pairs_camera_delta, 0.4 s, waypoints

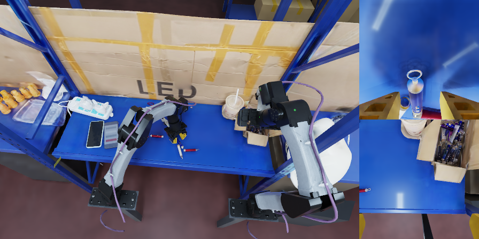R 293 6 777, 0 11 99, 100 8 -1, 93. L -6 105 1056, 17 76 63, 84 -45 31, 33. Camera 967, 2 -53 -85

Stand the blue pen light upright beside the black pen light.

R: position x=+0 y=+0 z=+0 | L: position x=-2 y=+5 z=+3 rotation rx=-0.5 ry=+0.0 rz=+0.6 grip=-1
